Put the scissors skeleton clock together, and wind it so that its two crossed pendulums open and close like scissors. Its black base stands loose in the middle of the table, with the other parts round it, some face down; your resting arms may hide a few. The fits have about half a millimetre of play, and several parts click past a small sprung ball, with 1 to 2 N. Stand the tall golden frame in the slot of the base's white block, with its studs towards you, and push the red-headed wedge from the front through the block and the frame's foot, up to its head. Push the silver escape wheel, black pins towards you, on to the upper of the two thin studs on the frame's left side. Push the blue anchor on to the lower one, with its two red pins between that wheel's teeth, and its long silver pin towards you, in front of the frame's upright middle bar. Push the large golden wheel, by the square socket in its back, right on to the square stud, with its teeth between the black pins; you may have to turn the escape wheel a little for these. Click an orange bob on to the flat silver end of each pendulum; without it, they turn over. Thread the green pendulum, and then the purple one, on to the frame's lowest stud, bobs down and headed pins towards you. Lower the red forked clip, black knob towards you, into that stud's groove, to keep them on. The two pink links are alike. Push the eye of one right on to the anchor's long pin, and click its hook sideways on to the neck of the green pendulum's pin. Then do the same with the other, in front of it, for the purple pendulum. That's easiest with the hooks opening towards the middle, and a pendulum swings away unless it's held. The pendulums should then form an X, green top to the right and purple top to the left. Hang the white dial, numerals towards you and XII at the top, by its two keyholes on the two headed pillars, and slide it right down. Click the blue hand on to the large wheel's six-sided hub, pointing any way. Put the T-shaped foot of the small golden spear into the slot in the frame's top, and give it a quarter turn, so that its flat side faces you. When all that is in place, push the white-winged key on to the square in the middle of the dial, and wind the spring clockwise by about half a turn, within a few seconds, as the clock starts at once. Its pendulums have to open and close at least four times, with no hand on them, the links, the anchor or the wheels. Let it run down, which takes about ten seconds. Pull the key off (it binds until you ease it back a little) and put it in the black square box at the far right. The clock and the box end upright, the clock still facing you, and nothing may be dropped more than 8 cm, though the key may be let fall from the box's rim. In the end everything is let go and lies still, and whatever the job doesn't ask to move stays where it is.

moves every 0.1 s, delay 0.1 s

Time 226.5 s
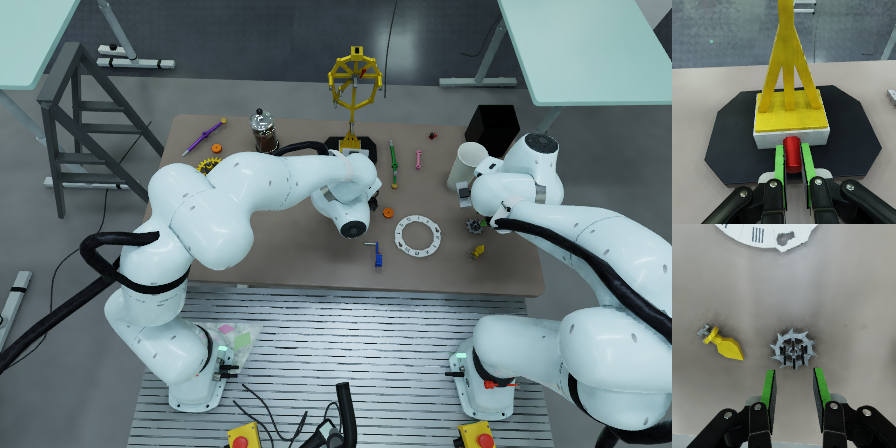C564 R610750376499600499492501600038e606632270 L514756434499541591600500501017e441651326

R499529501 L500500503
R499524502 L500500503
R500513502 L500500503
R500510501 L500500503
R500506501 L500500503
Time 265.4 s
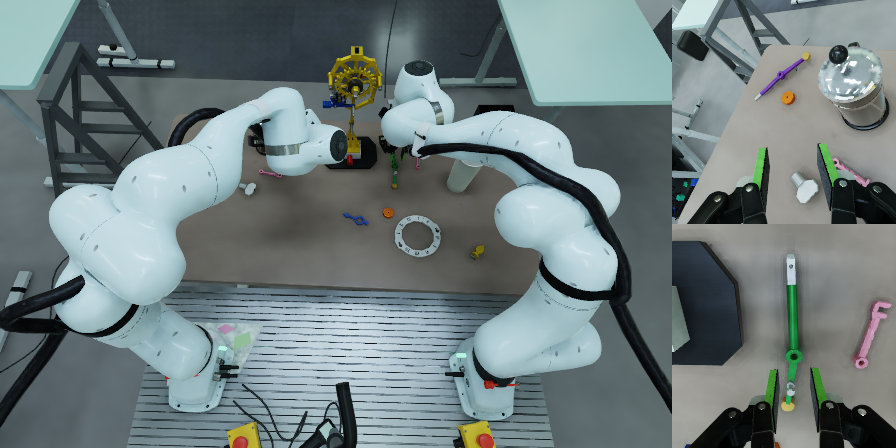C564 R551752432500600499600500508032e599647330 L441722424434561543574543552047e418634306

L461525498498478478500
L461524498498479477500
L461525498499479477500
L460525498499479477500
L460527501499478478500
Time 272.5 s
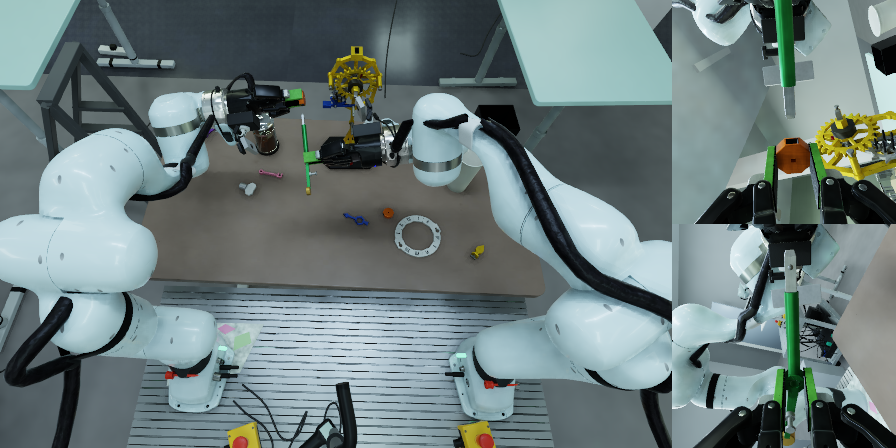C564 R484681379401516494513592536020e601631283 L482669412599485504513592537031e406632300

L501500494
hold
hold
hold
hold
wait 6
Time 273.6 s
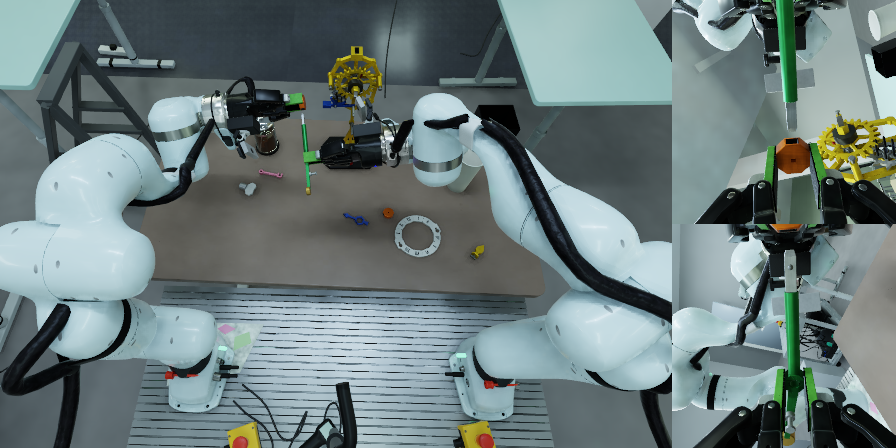C564 R484680378401516494512592537020e602631283 L483669410599485504513592537031e406631297

hold
L499501499
L498502498
L499502494
L501502492
L502503491
L501504492
L501504493
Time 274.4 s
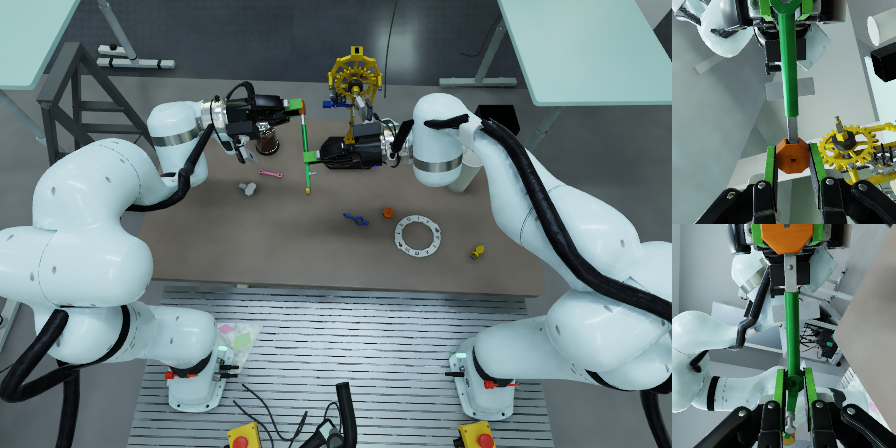C564 R484680378401516494512592537020e601631283 L483670407599485504513592536031e406631295

L501503492
L502503493
L502503491
L501503492
L501503492
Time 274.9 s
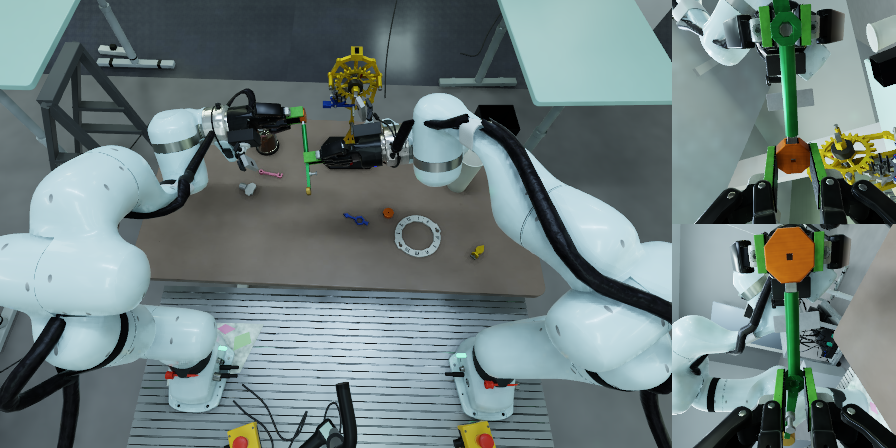C564 R484680378401516494512592537020e601631283 L483672402599485504513592536031e406631292

L501503493
L502503492
L502503492
R500499502 L503503491
R501499503 L503501497
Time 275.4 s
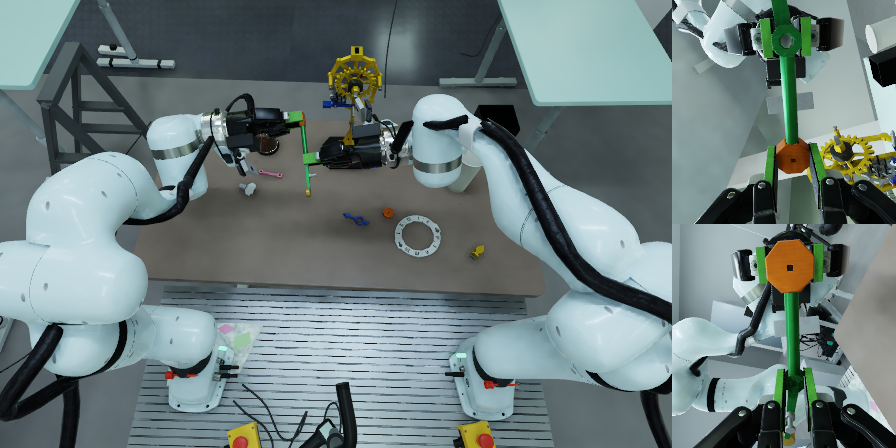C564 R483681377401516493512592537020e602631283 L483673401599485505512592536031e405631289

R501499504 L502499501
R501499504 L503499501
R500500503
hold
hold
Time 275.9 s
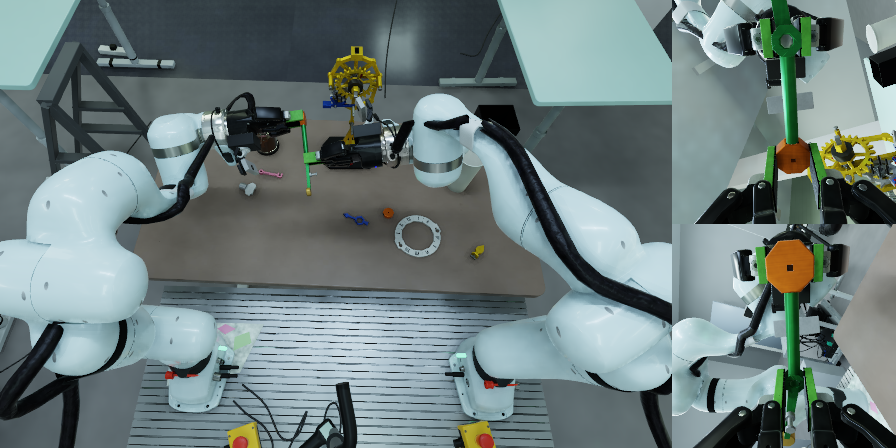C564 R484680378401516494512592537020e601631283 L483672401599485505512592537031e406631290

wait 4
R501504504501497496490 L500500499500500500514
R504508507502494491490 L500499500501500500512
R507513511504489484490 L500499500501500500512
R510517513505487480490 L501498500500501500507
R510519514506485475490 L495499499
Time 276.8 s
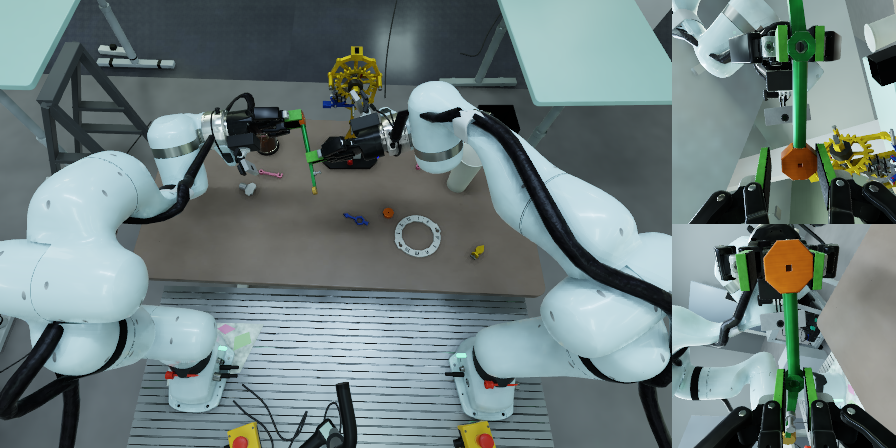C564 R486684381408534483524586545020e600632290 L483673402599486506511592537044e405631290

R511521516507485473490 L490497497
R511521517508485472490 L479499497501501500500
R512521516508485473490 L472502498501501502500
R512519514508484473490 L463513507502501509500
R513517512509484472490 L458521516503501514500
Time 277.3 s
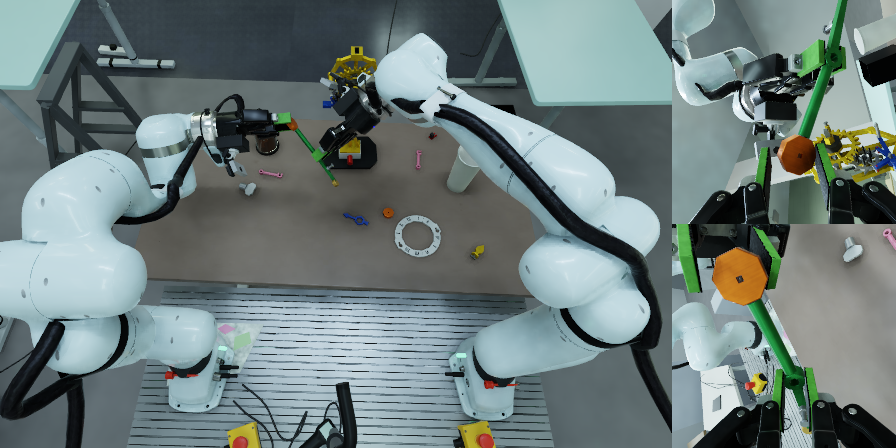C564 R492693388440574469544562565021e596637308 L472676402600491504507592538043e404631292

R510512511510484474490 L456532525504501520480
R509510509511484474490 L456538528504502522480
R510511510511484475490 L454538528504502526482
R510511512511484475490 L452537527505502527493
R510509512512484475490 L453537527505501529500
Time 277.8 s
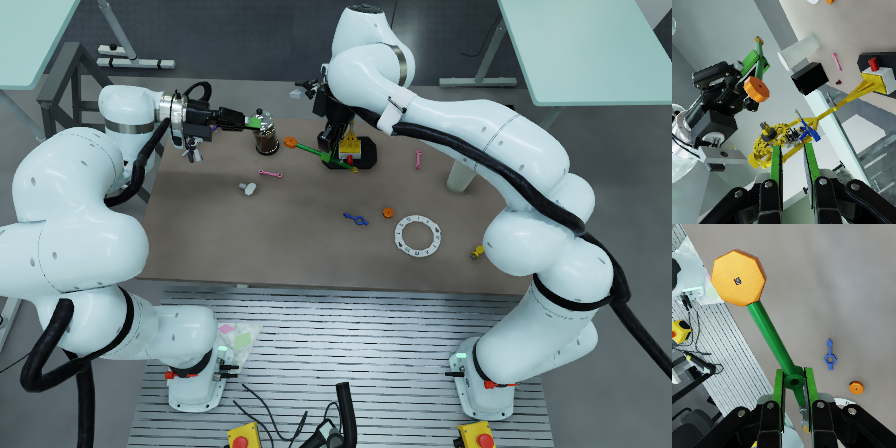C564 R497701394488596476541527587021e584646322 L448695415594533502470583547023e402632302

R510508511514484475490 L453538527505502530500
R510508512515484477490 L453537527506502530500
R511508512515484477490 L454536528506502530500
R512508513515483478490 L455537527506501530500
R510508512515483478490 L454537527505501530500
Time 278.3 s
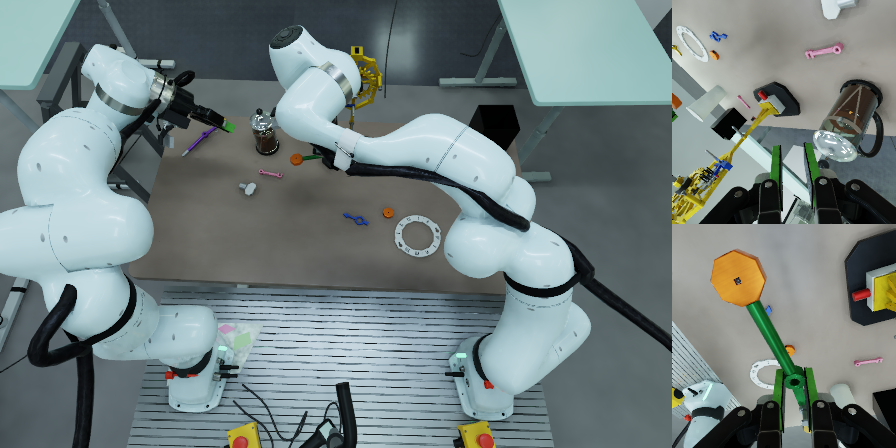C564 R501706401532595504517491598021e571654324 L424715428564577505435550557023e402634310

R510508512516482479490 L453537527505501529500
R511508512516482480490 L452537528505502529500
R512507512517481481490 L453536528505502527500
R512507512517481481490 L453536528505501526500
R511508513517480482490 L455534526505500522500
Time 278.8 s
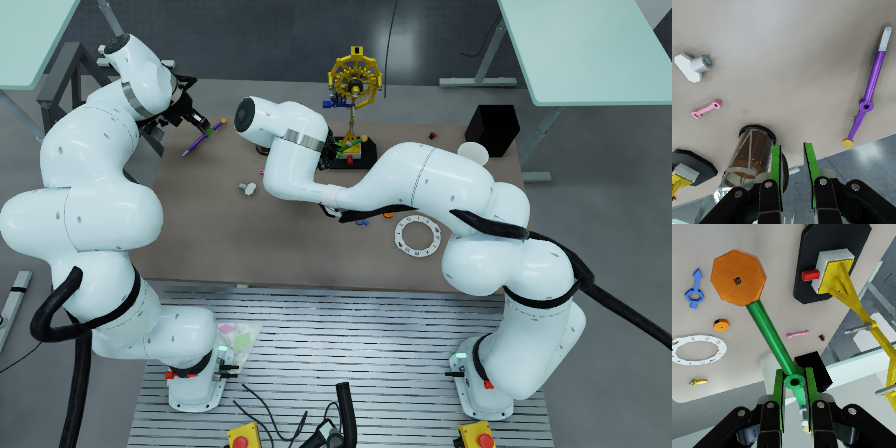C564 R505711407555572543476465590021e569651316 L399734442519597512422507562023e403637318

R511508513517479483490 L458532525505500519500
R511507513517478484490 L469525519503501513500
R511507512518478485490 L476521515502500510500
R510508512517478486490 L489517510501500505500
R510509513517477486490 L495518508
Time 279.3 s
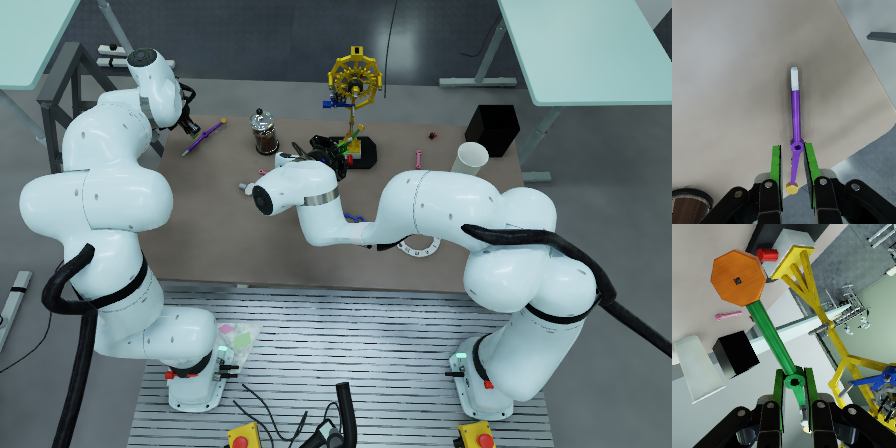C564 R509716414547539579434456561021e575644309 L384747450497598517424487563023e403641327

R510508514516476486490 L499511505
R510509513516475487490 L499503504
R510510514515476488490 L500497502
R509510515515476489490 L500498501
R505506517512480491490
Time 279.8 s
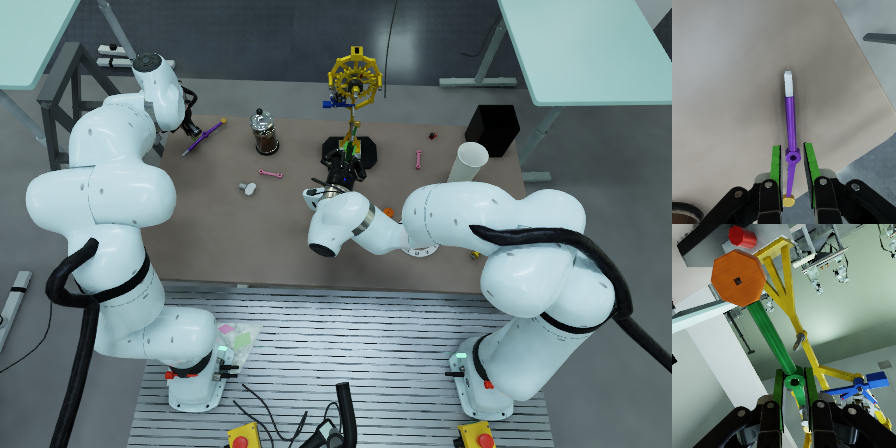C564 R513723422513508599407466515021e580640307 L384750451497598517424486563023e403643330

R503502518509484494490
R500497518504492497490
R499498516502497499490
R498498508
R497497502
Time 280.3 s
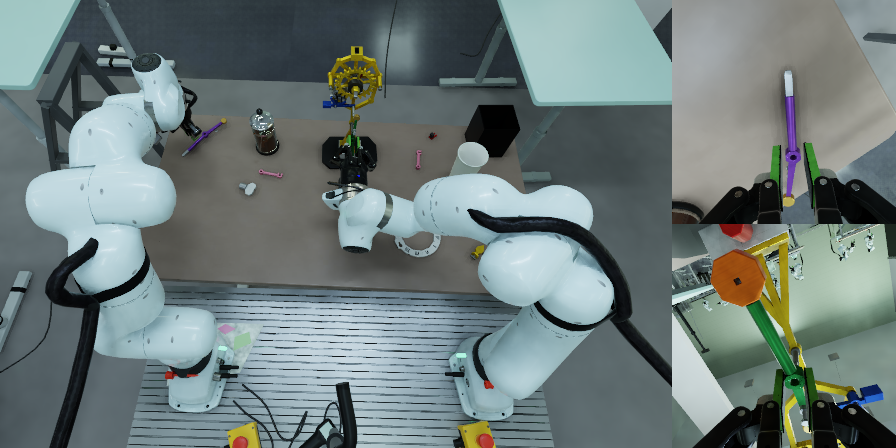C564 R514724430500501600405470500021e582641310 L384750451497598518424486563023e403643330

R500498498
R500496499
R500496499
R500496499
R500497499
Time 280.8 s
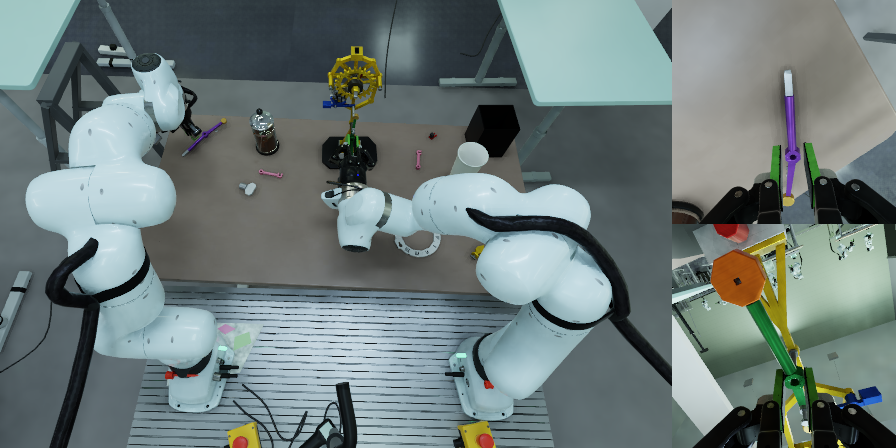C564 R514724430499500600405470500021e581641310 L384750451497598518424486563023e403643330

hold
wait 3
R500500500501500502490
R499500500502500505490
R499501500504501509490
R500501501505501511490
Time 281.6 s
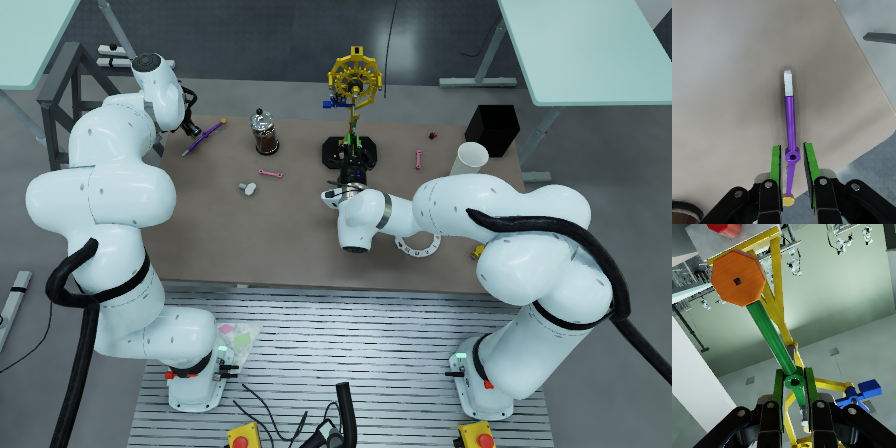C564 R514723430500497600407464499021e580642311 L384750451497598518424486563023e403643330

R500501501505501513490
R500501501505501514490
R500500501505501513490
R499502501505501512490
R500501501503501508490
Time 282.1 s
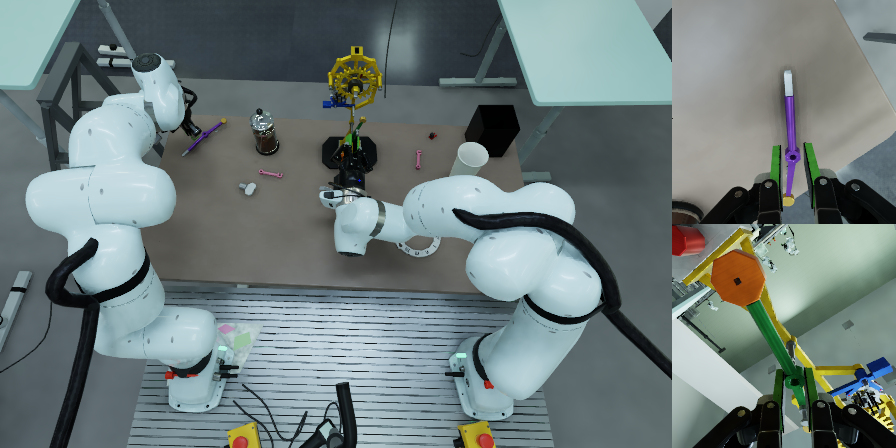C564 R514723429503488599417444496021e577644313 L384750451497598518424486563023e403643330

R500501501502501505490
R500501501501501503490
hold
hold
hold
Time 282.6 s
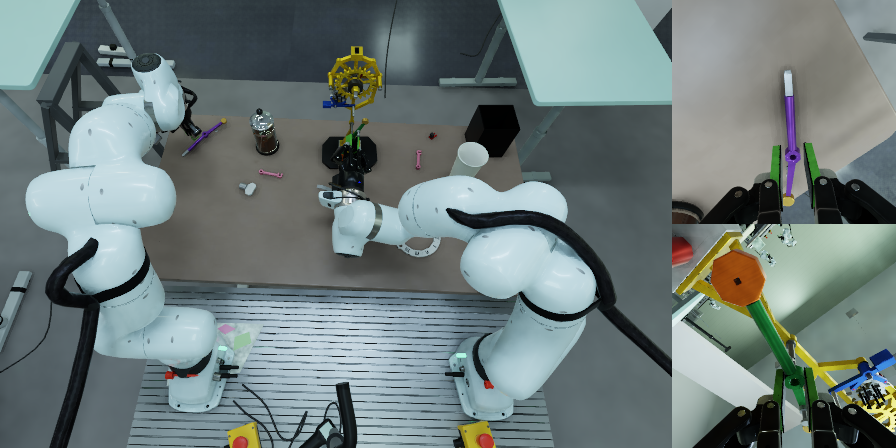C564 R514723430504486599419441495021e576645314 L384750451497598518424486563023e403643330

hold
hold
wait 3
R500499502
R500499503
R500500506
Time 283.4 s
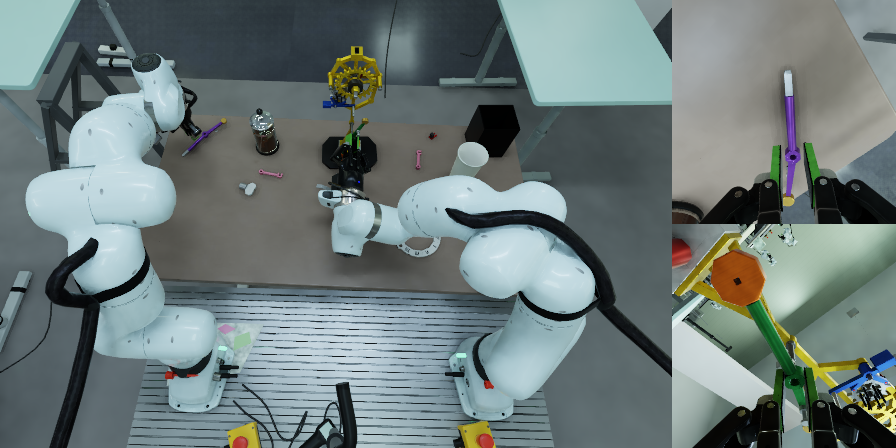C564 R514723430505486599420440495021e576646315 L384750451497598518424486563023e403643330

R500501508
R499501508
R499500507
R499500507
R499500508
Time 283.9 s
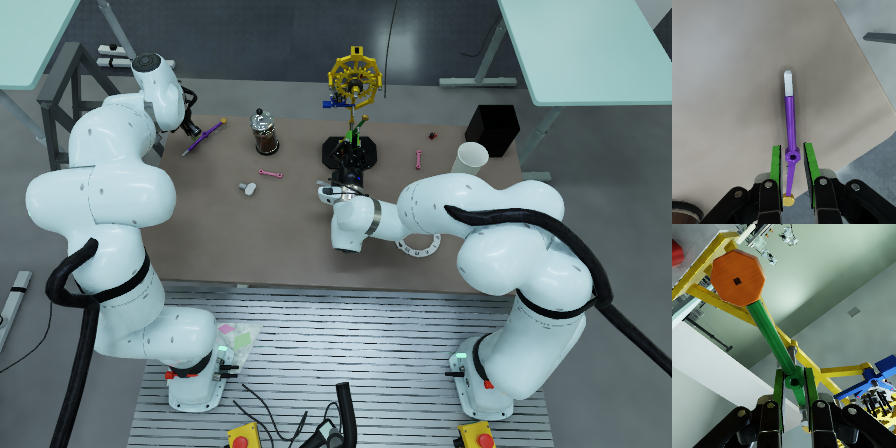C564 R514723433505486599420440496021e575647316 L384750451497598518424486563023e403643330

R499500508
R499500508
R499500507
R499500508
R499500508
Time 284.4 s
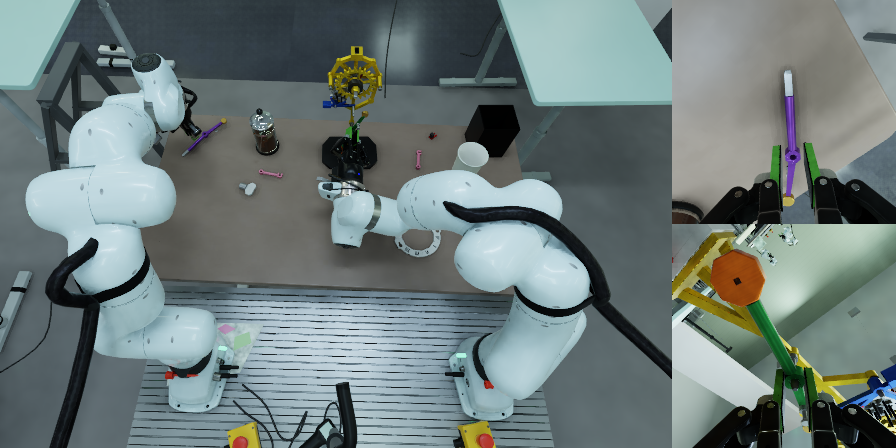C564 R514723437505486599420440496021e575647317 L384750451497598518424486563023e403643330

R499500507
R499500507
R499500508
R499500508
R499500507
